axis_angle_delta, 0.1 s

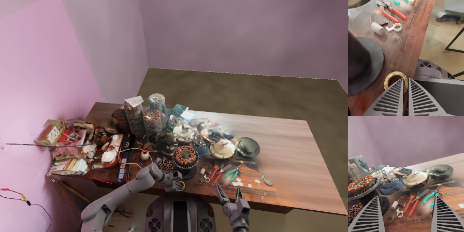R 367 -263 200, 94 0 -35, -10 -96 -26, 119. L 435 -10 22, 8 -49 -87, -99 -16 0, 8. Camera -44 8 1221, 68 2 -73, 0 -100 -2

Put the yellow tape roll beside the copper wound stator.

right gripper: 11.9
left position: -0.1 0.0 0.0; rotation: -0.01 0.94 -0.34 0.2; gripper: 0.0
